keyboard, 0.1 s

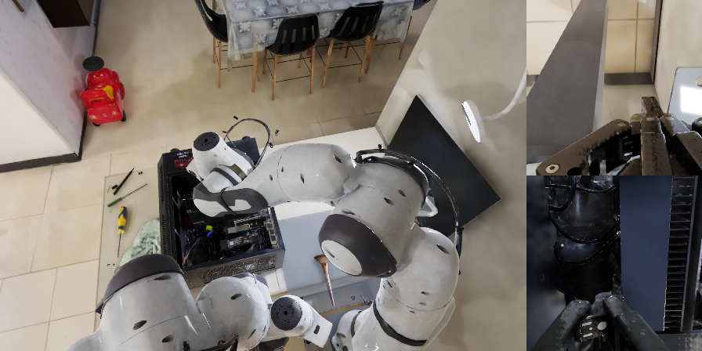R -143 912 464, 0 100 0, 22 0 -98, 52. L 144 1039 103, 27 96 6, -22 1 98, 0. Camera 1041, 0 85 53, 100 0 0

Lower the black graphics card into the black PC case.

R> d1 f1 x41 L> x1
